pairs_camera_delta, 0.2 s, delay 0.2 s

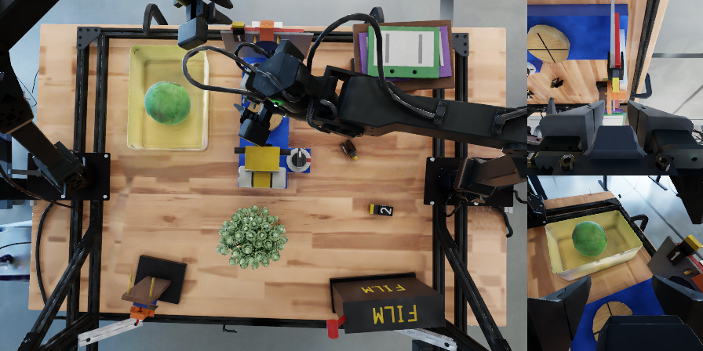R -32 -167 550, -65 -35 67, 42 -91 -7, 66. L -69 -299 525, 62 5 79, 4 -100 3, 23. Camera 737, -2 -3 -100

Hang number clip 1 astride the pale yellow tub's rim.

R: rotation rx=-0.1 ry=+0.0 rz=+0.0 grip=+1 | L: position x=+4 y=+0 z=+7 rotation rx=-0.1 ry=+0.1 rz=+0.0 grip=-1
